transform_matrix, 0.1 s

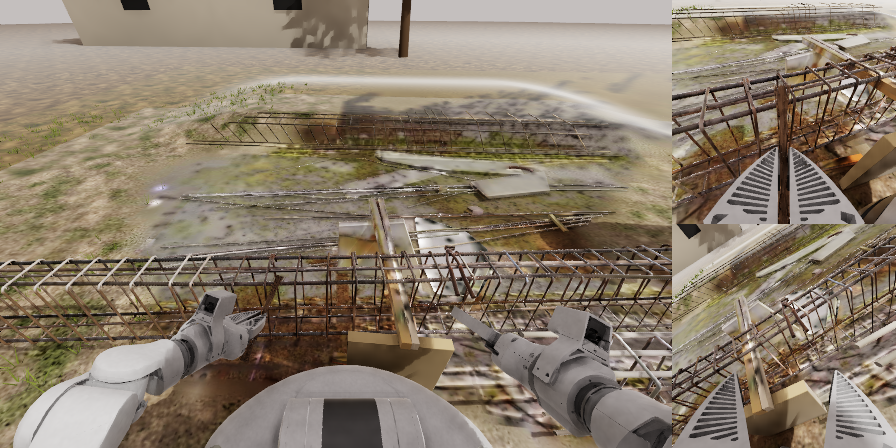R 341 -273 478, 77 0 -64, -32 -87 -38, 119. L 433 215 375, 71 -28 -64, -36 -93 1, 11. Base. Camera 42 23 978, 79 0 -62, 0 -100 0
right matrix: 0.552 -0.315 0.772 0.341 -0.495 -0.869 -0.001 -0.273 0.671 -0.382 -0.636 0.478; gripper: 0.119
left matrix: 0.604 -0.357 0.712 0.433 -0.224 -0.934 -0.278 0.215 0.765 0.008 -0.644 0.375; gripper: 0.011
base: 0.000 0.000 0.000

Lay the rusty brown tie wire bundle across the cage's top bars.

right matrix: 0.552 -0.315 0.772 0.341 -0.495 -0.869 -0.001 -0.273 0.671 -0.382 -0.635 0.478
left matrix: 0.651 -0.197 0.733 0.469 -0.126 -0.980 -0.152 0.205 0.749 0.007 -0.663 0.397; gripper: 0.009
